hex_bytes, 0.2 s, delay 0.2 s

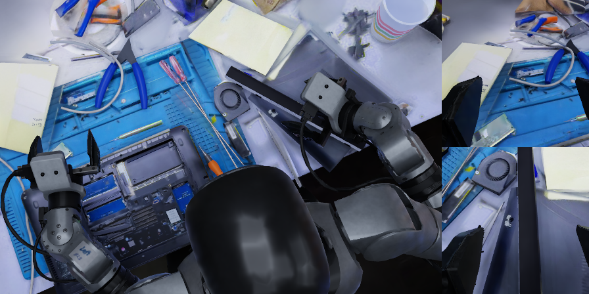R 133 964 224, -65 68 35, 49 2 87, 77. L -257 936 158, -13 32 94, 99 -1 14, 80. Camera 1032, 0 99 15, 100 0 0

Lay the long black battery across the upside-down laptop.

78E7FE8648178068004B7800800800800800800000
